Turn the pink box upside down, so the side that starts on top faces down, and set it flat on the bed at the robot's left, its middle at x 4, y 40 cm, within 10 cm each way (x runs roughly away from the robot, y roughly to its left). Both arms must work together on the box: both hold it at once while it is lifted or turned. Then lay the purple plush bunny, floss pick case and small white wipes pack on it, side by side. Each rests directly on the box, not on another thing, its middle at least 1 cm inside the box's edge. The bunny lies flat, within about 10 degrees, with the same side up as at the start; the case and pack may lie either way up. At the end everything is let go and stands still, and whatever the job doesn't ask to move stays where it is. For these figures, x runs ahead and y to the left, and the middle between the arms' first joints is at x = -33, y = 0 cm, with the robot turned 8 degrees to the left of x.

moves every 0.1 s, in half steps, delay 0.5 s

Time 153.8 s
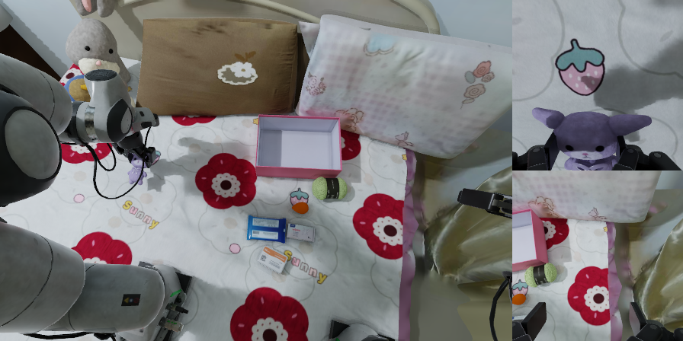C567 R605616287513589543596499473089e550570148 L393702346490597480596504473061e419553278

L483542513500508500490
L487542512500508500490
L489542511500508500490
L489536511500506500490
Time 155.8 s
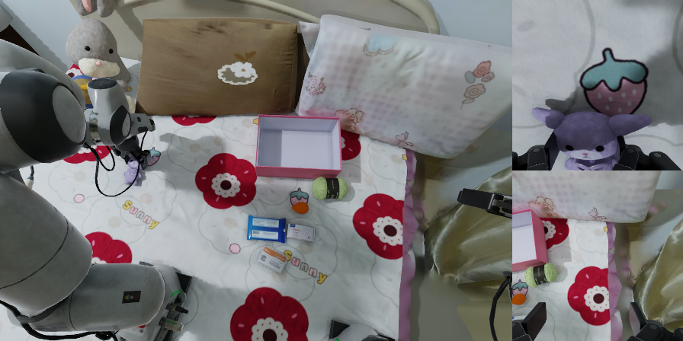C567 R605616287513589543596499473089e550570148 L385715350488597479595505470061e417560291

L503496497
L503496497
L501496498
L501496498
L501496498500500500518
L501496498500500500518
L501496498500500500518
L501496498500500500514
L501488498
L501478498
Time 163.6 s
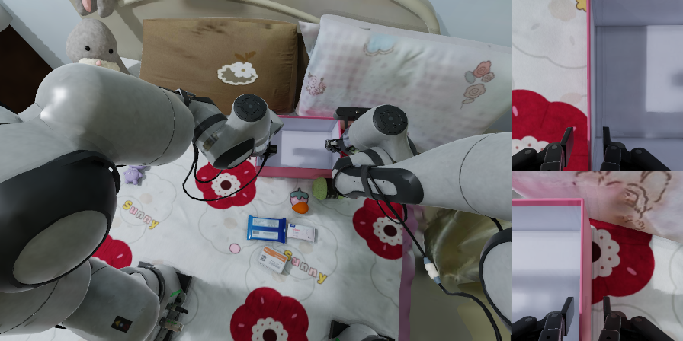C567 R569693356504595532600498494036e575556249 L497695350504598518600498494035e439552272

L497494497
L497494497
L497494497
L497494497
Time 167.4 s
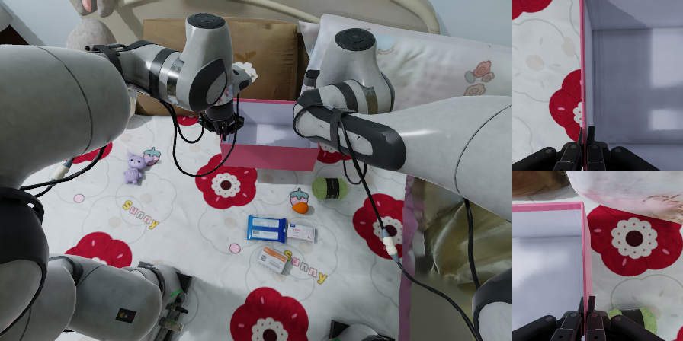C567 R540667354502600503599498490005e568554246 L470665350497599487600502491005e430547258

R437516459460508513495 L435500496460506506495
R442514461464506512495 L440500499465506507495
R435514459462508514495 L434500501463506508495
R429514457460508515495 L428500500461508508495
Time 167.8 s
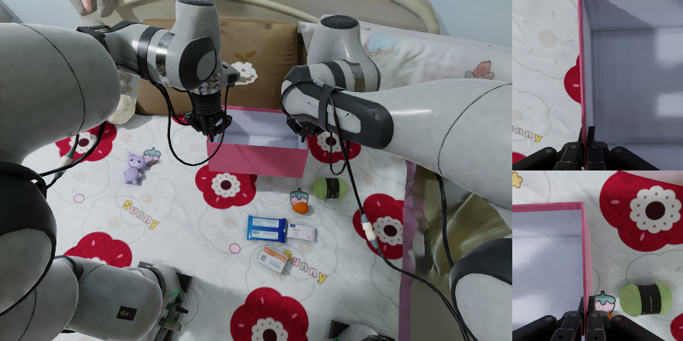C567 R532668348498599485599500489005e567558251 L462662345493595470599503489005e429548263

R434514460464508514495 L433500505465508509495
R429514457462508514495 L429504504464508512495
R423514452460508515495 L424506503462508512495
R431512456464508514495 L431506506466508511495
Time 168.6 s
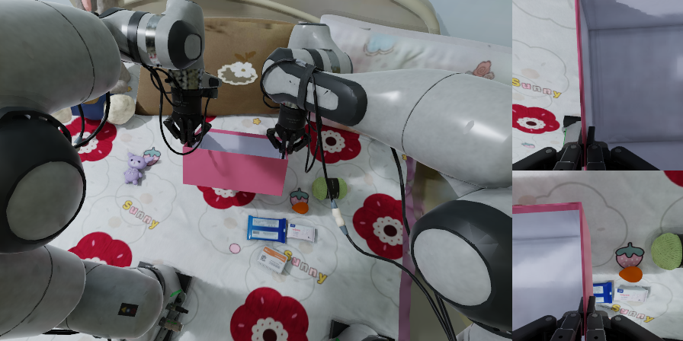C567 R517671334491589455599502485005e564566262 L447661335489580441599503485005e429551274

R420508449458510515495 L422512502462510512495
R428504453460508515495 L429510504464510512495
R423506450460508513495 L426514503462510512495
R420506447458508513495 L423518500460510513495
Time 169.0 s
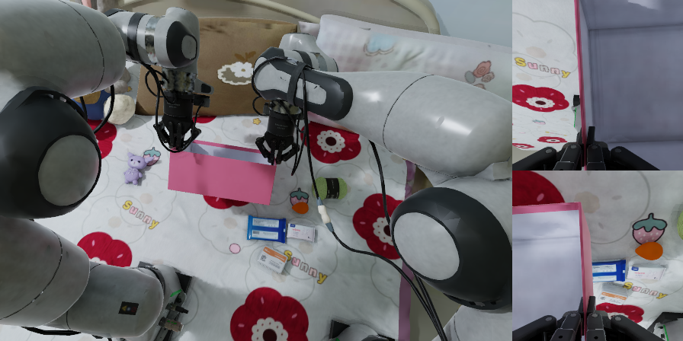C567 R508673326487579440598502482005e563572267 L439661330485568428598503482005e429554281

R425502451460508513495 L428516502464510512495
R424506448458508513495 L427522499461510510495
R423506444456510514495 L426524495459510511495
R429504449460510515495 L433524497463510510495
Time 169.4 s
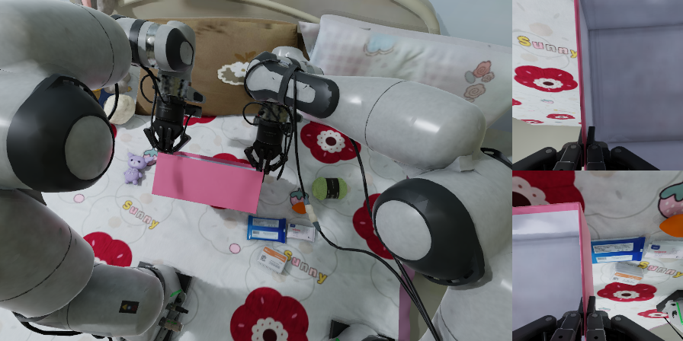C567 R499675318483567428598502479005e561579272 L431661326481554418598503480005e429558288

R427508445462510514495 L432530493463510510495
R429510442462510514495 L431534489463510510495
R435506449466508513495 L437532490467510509495
R439508450468508513495 L441536489471510508495
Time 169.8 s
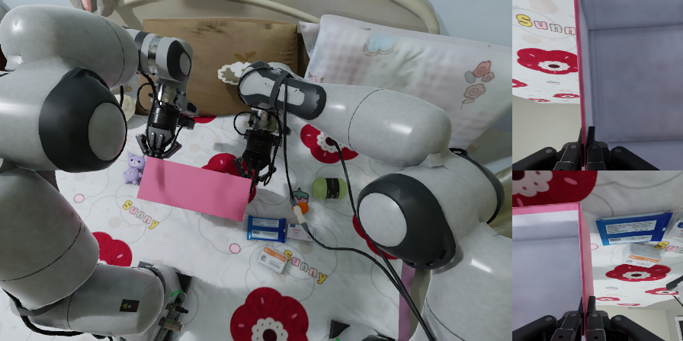C567 R491677309479553418597501476005e559586276 L423663321478538410597503477005e429563295

R445508457474508511495 L445536488475508507495
R450506459476506510495 L449532489479508508495
R459498469482506509495 L457526495483508507495
R462498475486506508495 L460524496487508506495
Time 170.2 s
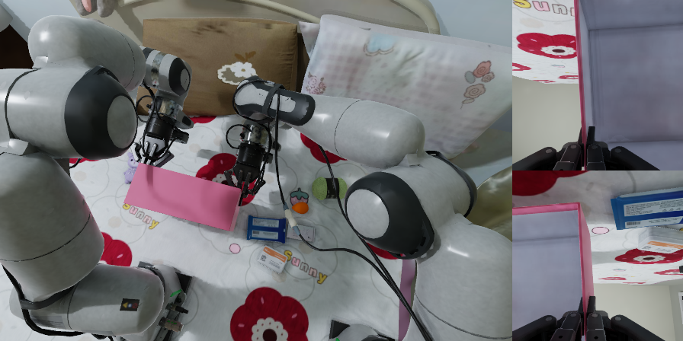C567 R481682299475537410596501473005e557594280 L415667316474521406597502474005e429570302

R466498480487506507495 L463524500491508504495
R466498482489506507495 L465524499491508504495
R466498482491506506495 L465524499493508504495
R469498483491506506495 L465524501493508504495
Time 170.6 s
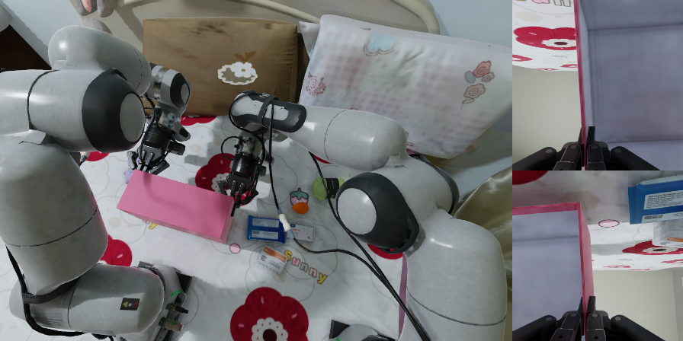C567 R477685294474529408596500472005e555599281 L411671313473512404596501473005e428574306

R469502485493506506495 L466526505495508503495
R470504489493506506495 L469530506495508503495
R473502491493506506495 L469528508497508503495
R473502493493506506495 L472526510497508503495
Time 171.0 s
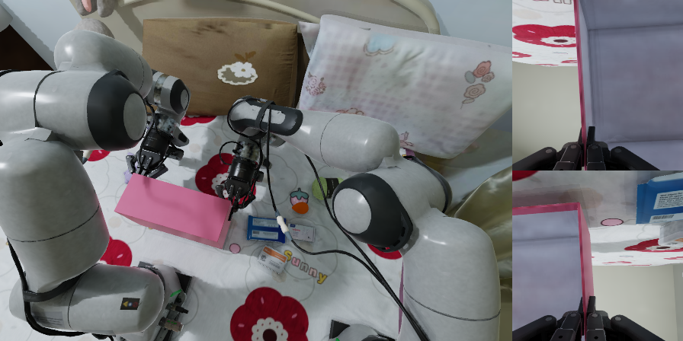C567 R476687292473525407596500472005e555601282 L409673310473509404596501473005e428576308

R476500494495506505495 L472524512497508503495
R476498494496506507495 L472522512497508503495
R476496496496506507495 L473518513497508503495
R476494496496506507495 L473518513497508503495
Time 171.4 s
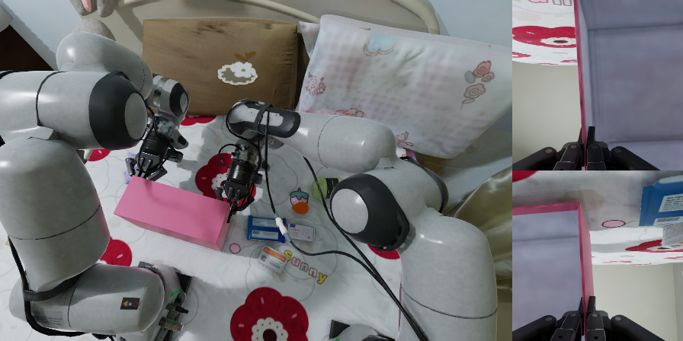C567 R475688291473524407596499472005e554602282 L408675310473508404596501473005e428577309

R476494496496506507495 L473518513497508503495
R476494496496506507495 L473518513497508503495
R479494497495506505495 L476518512499506502495
R485494500497504505495 L482516511499506502495
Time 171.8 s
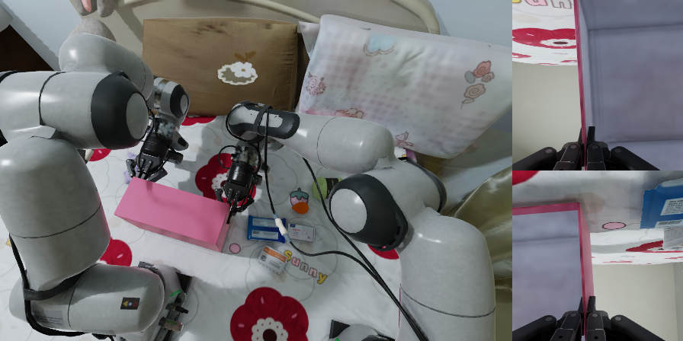C567 R475689290473524407596499472005e554603282 L408676309473507404596500473005e428578309

R492494502497504505495 L488514509
R499494502 L494510508
R501494502 L498506507
R503494503 L499502504
R505494503
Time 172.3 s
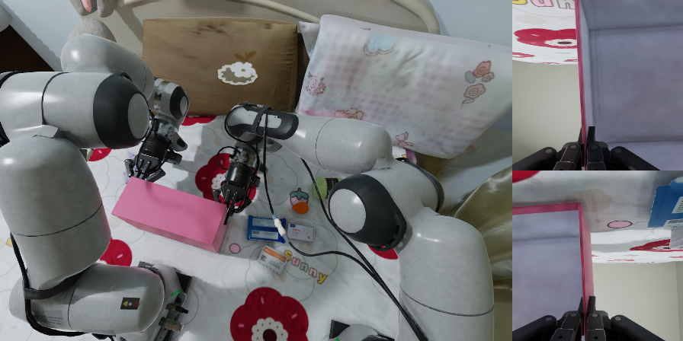C567 R472689289472523407596499471005e554604282 L406676310471506404596500471005e428578310

R504494501
R504494501
R504494501
R506494498
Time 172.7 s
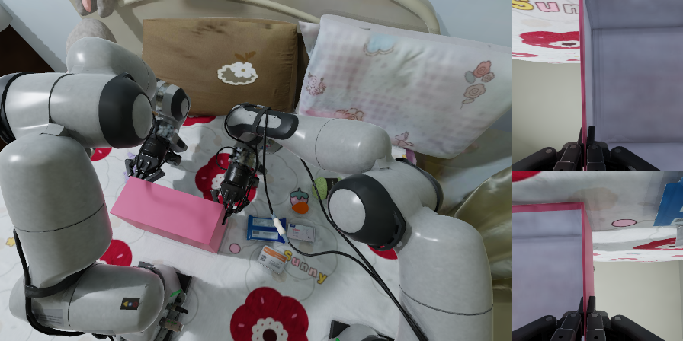C567 R471689289471522407595499470005e554604282 L405678311469505405595501469005e428580311

R506494498
R506494498
R505496497
R505496497
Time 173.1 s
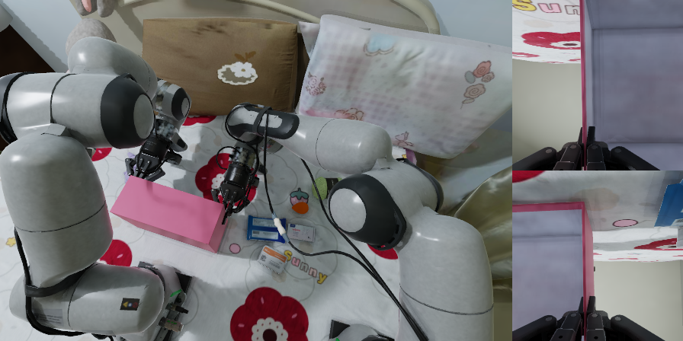C567 R471689290470521407595500469005e554604283 L405678311469505405595501469005e428580311

R505496497
R505496497500498500522 L501498498500498500522
R505496497500498500522 L501498498500498500522
R505496497500498500522 L501498498500498500522
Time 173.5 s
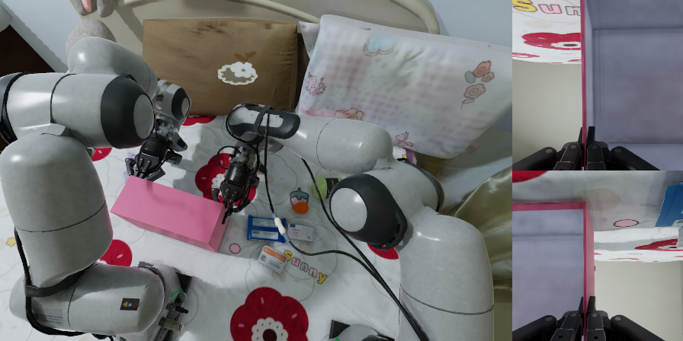C567 R471689290469521407595501469005e554604283 L405678311469506405595501469005e428580311

R500500500501500498510 L504498499500498500511
R499502511507500496500 L510498508504500499500
R501500518511500495500 L513498517510500497500
R509500541521502492500 L518496539519498493500
R516500560528502488500 L523494556527498491500
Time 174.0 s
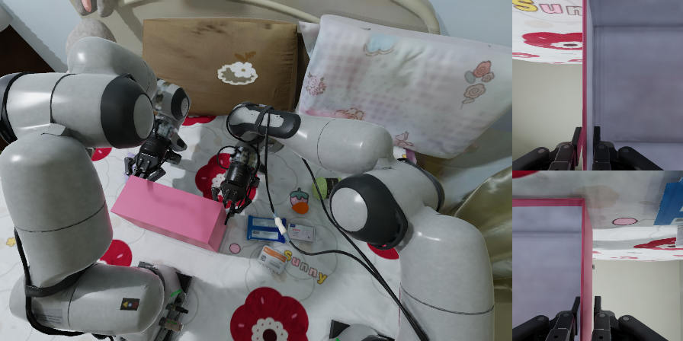C567 R472688290470520407595502470027e555604283 L404678311470506405595502470027e428580311

R529504569534510481500 L524492568534490489500
R537508571535516476500 L525492570538484486500
R543510553530528471494 L517494556537472484496
R549512530525536469494 L505498542537462482500
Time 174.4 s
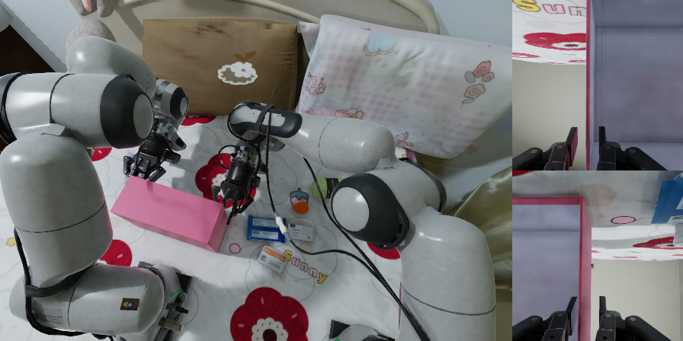C567 R472687291470521407595502469027e555602282 L404678313470508405595502470027e428579311

R552510509519544468492 L493502529535454483494
R549506497515550471500 L487504522533450483500
R543502489513554472495 L488504518531450484500
R535498485513554470500 L492504517531452484500
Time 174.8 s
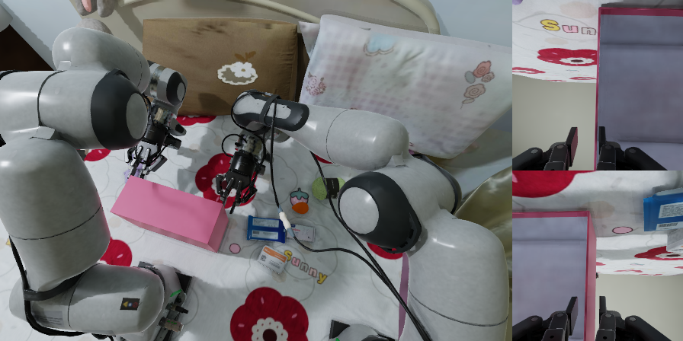C567 R475686299466534412593502464027e557597281 L405677321471523407596504471027e427576308

R522494475513554470495 L496506509531452484500
R511490470513554470500 L501506502533454483500
R503488464513554470495 L505508488533454483495
R499484463513554470500 L509508479533454483495
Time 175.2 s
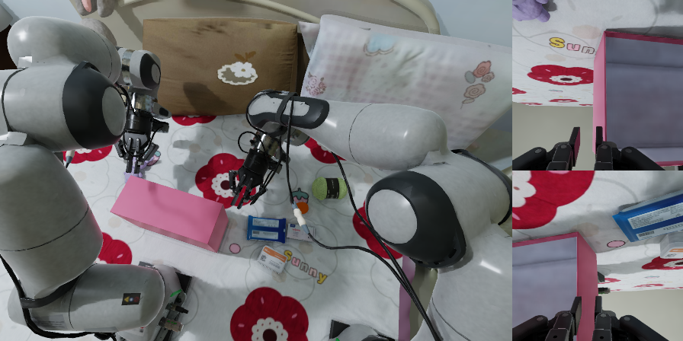C567 R483688302453547425583494444019e563581273 L401677327494542410600500494021e420571304

R496482462513554472495 L511506470533454483493
R492480463513554472500 L514506465535452483500
R493480465515554471500 L514506465535452483500
R491478465515554471500 L516506465535452483500
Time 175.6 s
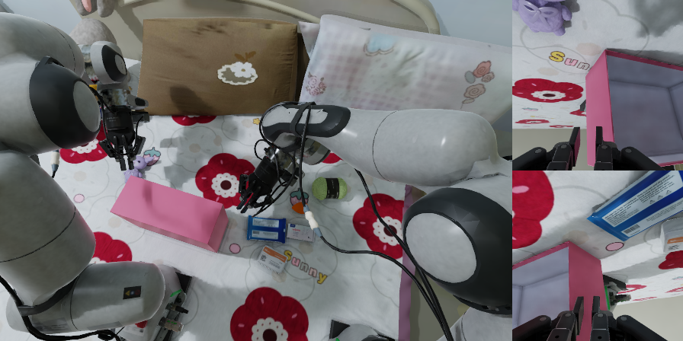C567 R485688299442554439567488427014e565568264 L398678329514554417599495513021e414567299

R487476468515552471491 L514504467535454483500
R484474469513552472491 L515504469535454485500
R476476473514552474492 L513504472535452485494
R469478477514552476500 L513504472535452485494
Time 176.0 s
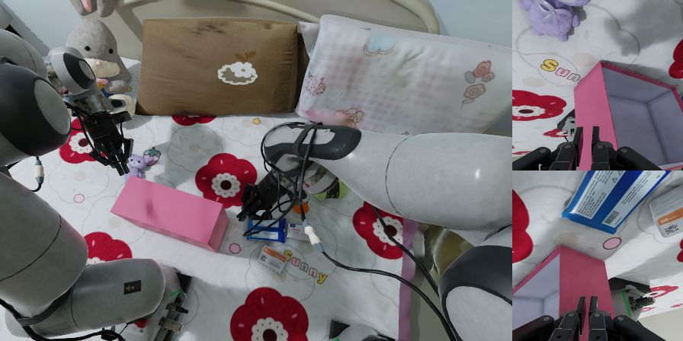C567 R485688293436564457544485411009e563556249 L395680326534564431593486532014e410561290

R462480481514552476500 L512502474535452485493
R456482483515550477500 L510502475536452486500
R453480486511546480500 L508500477536452486492
R451480486510542485500 L509498479536452486493
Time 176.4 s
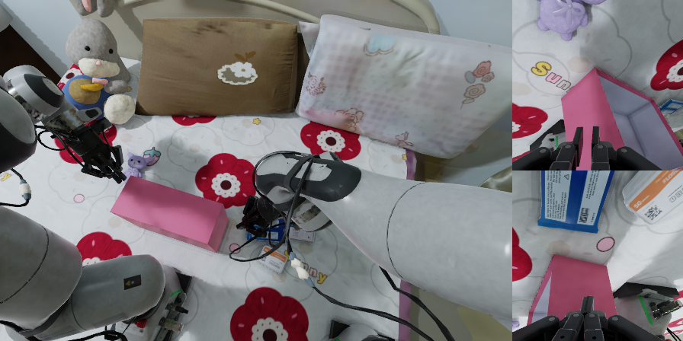C567 R484688286437575480514485402000e559548231 L394682321553571454582472550014e408554278

R455478493508534492500 L511496480536452486493
R458478499507526496500 L514496482536450488500
R464478503504516501500 L518496483536450488500
R465480507503510503500 L520494482536450488500
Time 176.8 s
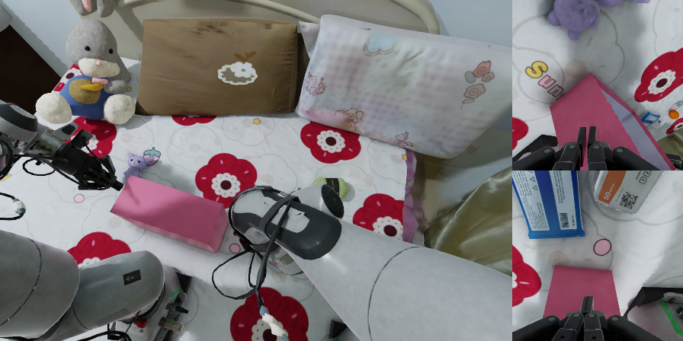C567 R482689281446584500487492401000e555546220 L393684316565573478567458561007e407551268

R465480509501506504500 L516490492527464493500
R465480507501506504500 L515488494525466493500
R463480508502504506500 L511486501523468494500
R462480506502504506500 L509488502525468493500
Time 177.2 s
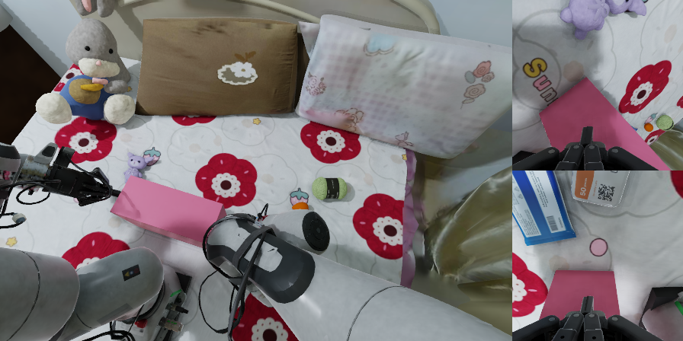C567 R480689279453588510474497404000e554546217 L393686311572570505550445567000e407548259

R464480505 L505490503519474495500
R471484508 L502490501517474495500
R483492507 L501490504518472497500
R493498506 L501488504518474497500
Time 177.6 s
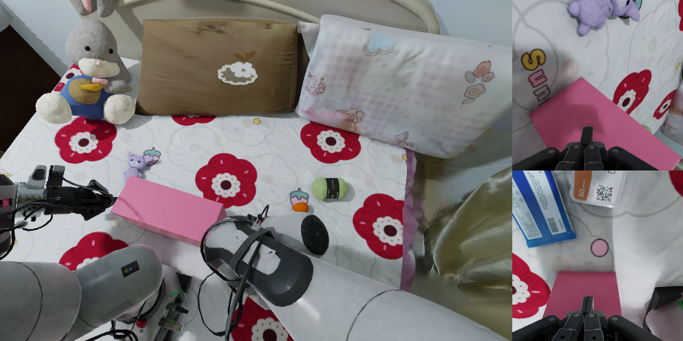C567 R480689279453588511472497404000e553546217 L395687307572565522538436567000e408547252

R501504504 L501488504518476497500
R505506503 L500488506516478498500
R504506501 L497488511514482498500
R502506501 L495488514510486499500
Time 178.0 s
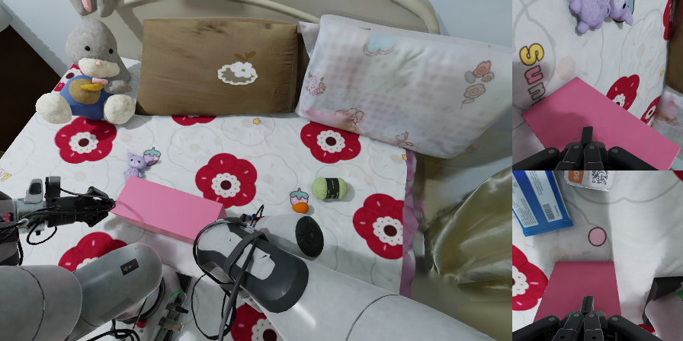C567 R475686280451586512471497404000e553546217 L396687305571561535528430565000e408547249

R502504499 L493488514508488500500
L492486517506490500500
L492486517506490500500
L495488512504492501500
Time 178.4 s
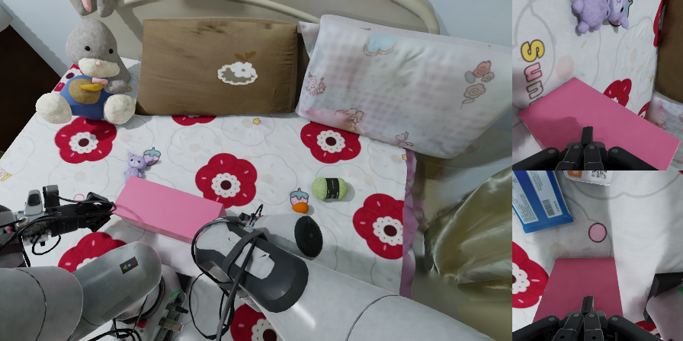C567 R475686280451586512470497405000e553546217 L397687304570557543522426563000e408547247

L498492507504494501500
L499496504
hold
hold
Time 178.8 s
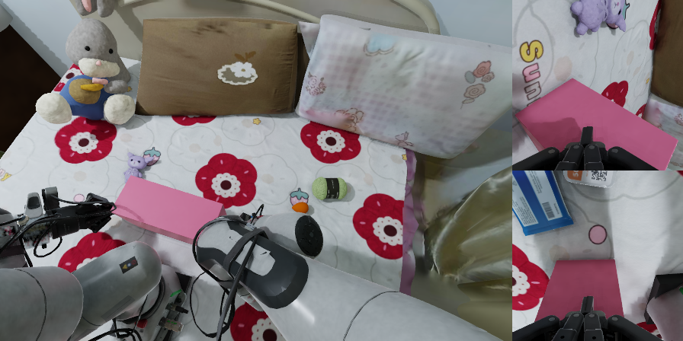C567 R476686280451586512470496405000e553546217 L397687304569556546520424562000e408547246

hold
hold
hold
R492500502 L506502498
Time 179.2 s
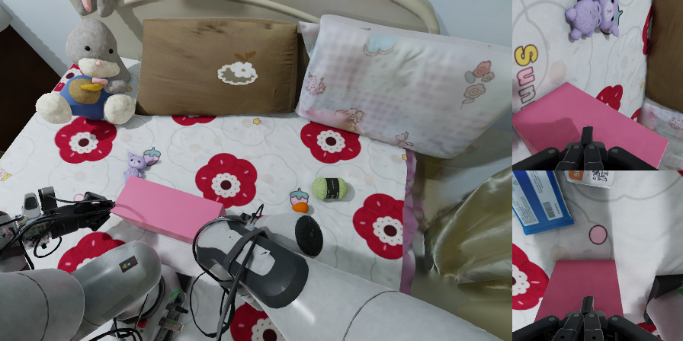C567 R476686280451586512470497405000e553546217 L396685305567555549518423561000e409547244

R485500504 L512502499
R472500510 L522502498
R463502516 L533500500498504501500
R465504517 L533498502
R469506516 L532496502
R480506509 L524496504
R483504505 L519496503
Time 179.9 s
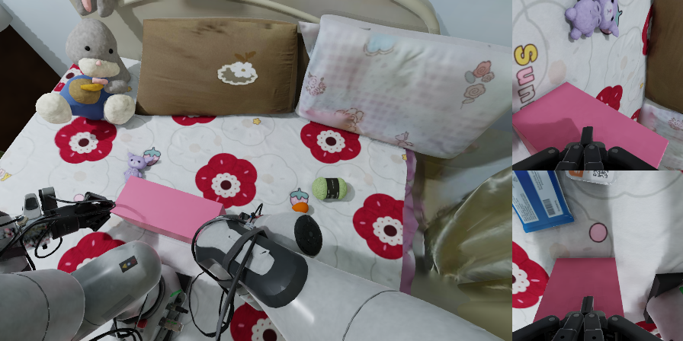C567 R474686281450586512471496404000e553546218 L397686305567555549518423561000e410547243

R484500502 L521496501
R484498502 L521496501
R485496504496502499500 L521496503495504497500
R486494508494502500500 L524494504493504498500
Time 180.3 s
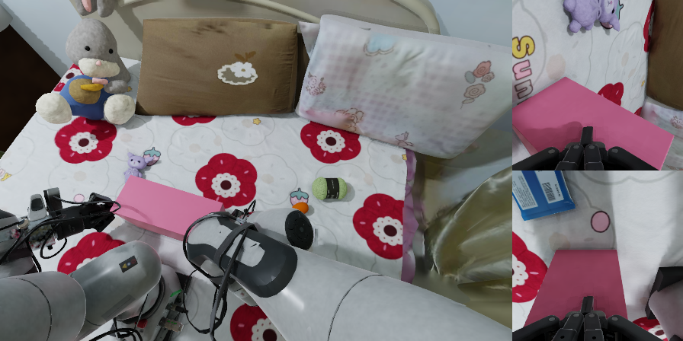C567 R471686283451586512471497404000e552547221 L400686305566556549519423561000e411546242

R487492512490502503500 L527492509487504499500
R489488513487502506500 L530490513484504500500
R491486519480502509500 L533488516478504502500
R495482526474502511500 L536486517476504502500
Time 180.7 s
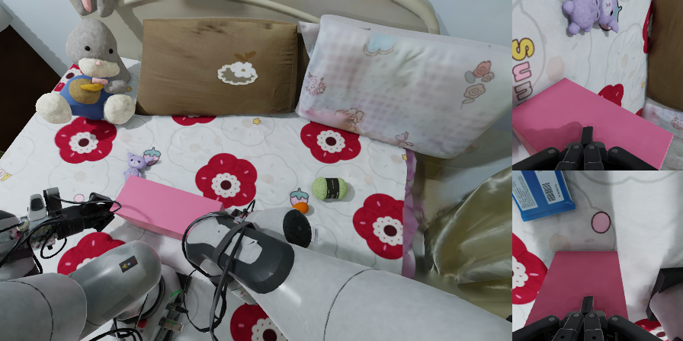C567 R471686283451586512471497404000e551547223 L399686305566556550520423561000e412546241

R498476538468502513500 L539486521470506504500
R500472548465502515500 L541486522464506505500
R502470553461502517500 L542488526458508507500
R498472556457502518500 L541490531455508510500
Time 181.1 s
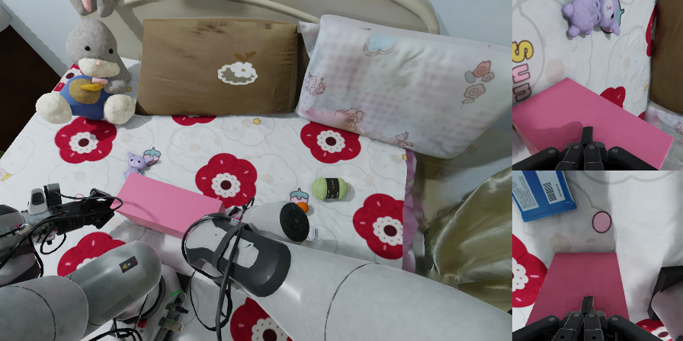C567 R470687284452587509470493405000e552547224 L399685308564560548520427565000e414546239

R495476559455502518500 L536492536453508510500
R489480561455502518500 L534492541451508511500
R487486561457502518500 L533496545451508509500
R485488562457500518500 L531502546448508507500
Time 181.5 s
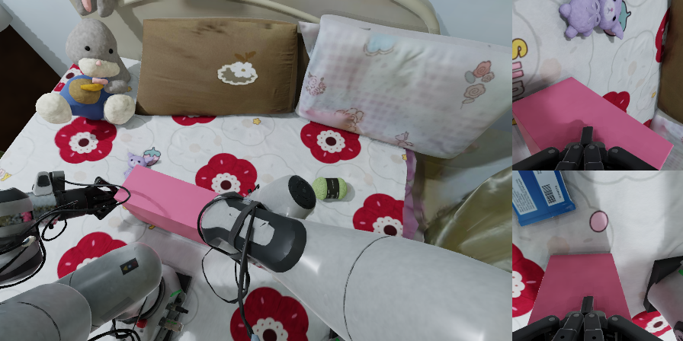C567 R472686288448585496471478407000e554548227 L402683313562568540522437574000e419546236

R486492564460500515500 L531512546446508508500
R486496564462502514500 L529522548444508507500
R486502566466502513500 L530532550443508505500
R486508566468502513500 L532536551441508503500
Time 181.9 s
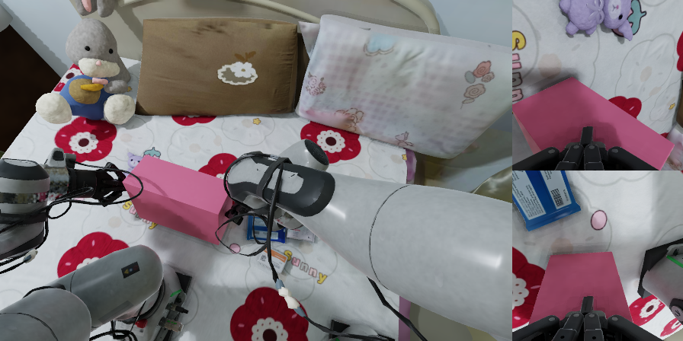C567 R477684297442578478473455415000e558551236 L406681320555580523526458587000e422546236

R488512563472502512500 L532540551441508503500
R487514561473502509500 L534544549439508504500
R489516559477502508500 L534546549439506504500
R490518554479500508500 L533548547439506504500
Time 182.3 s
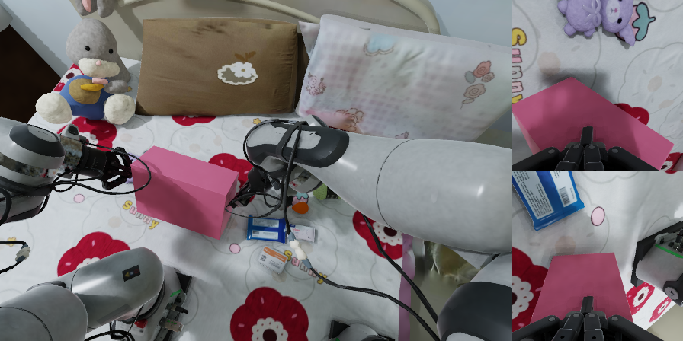C567 R479684304438571466476442423000e560556247 L408680327549587509527476593000e422546242

R489520553483500507500 L533552545439506504500
R490520548483500507500 L530556544437506506500
R489522546485500506500 L527560540437506506500
R490522542487500506500 L525562539438504508500
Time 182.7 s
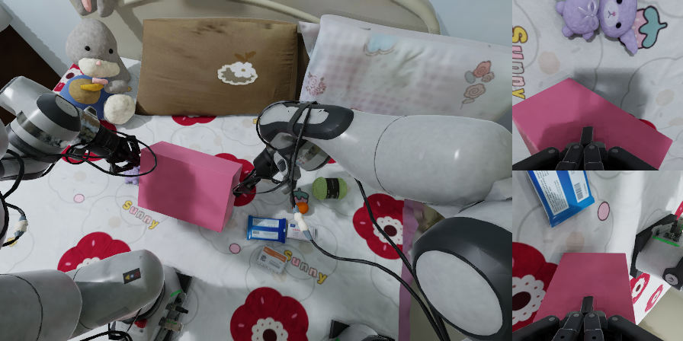C567 R481687314435563458478431431000e563564260 L410683336543589487527501596000e417547259

R487510530489500505500 L520554528452504505500
R486506526491500504500 L517552525455504503500
R485502523491500504500 L513546519457504503500
R484494519493502504500 L509536512462504504500
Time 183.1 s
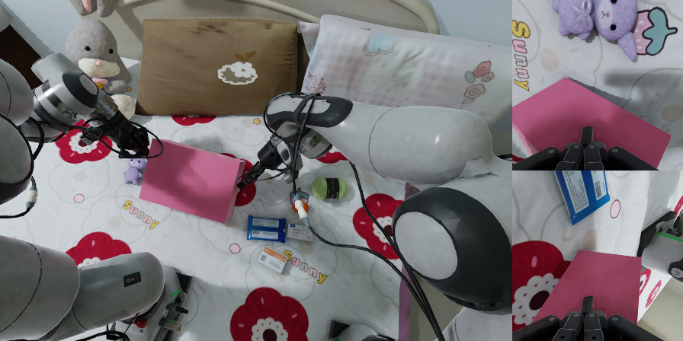C567 R484691321434560455479428434000e564571267 L412686342539587469526522594000e414552274

R484492519493502506500 L509536512464506503500
R484490519495502505500 L507536511468506504500
R486490516495500505500 L506534509468504504500
R485486514495500505500 L505532505474504503500
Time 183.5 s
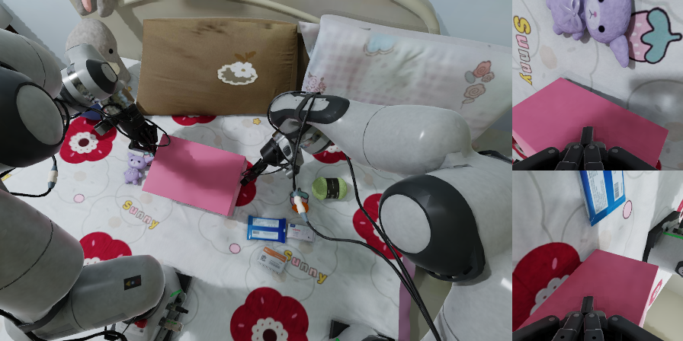C567 R485697325434559453479426436000e564578272 L414692348536581453524540588000e412560289

R485486514495500505500 L503532505474504503500
R485486514495500505500 L501532504474504503500
R487484514495500505500 L501528502476504502500
R487482512495500503500 L500528500476504504500
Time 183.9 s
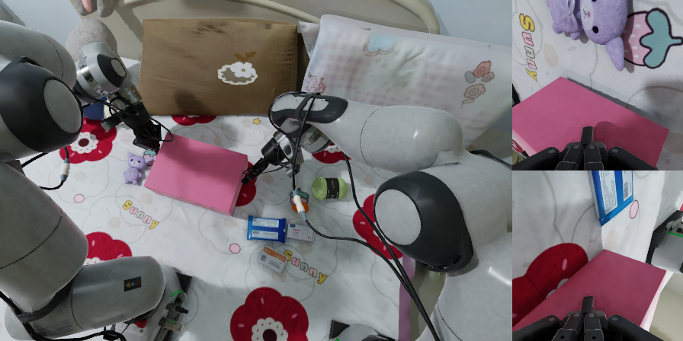C567 R486700328433558453479425437000e564582274 L415694350534575443523552582000e411567298

R487482512 L500528500478506504500
R486482510 L499526496480506503500
R488482509 L501524496484504502500
R487482507 L500522494485504500500
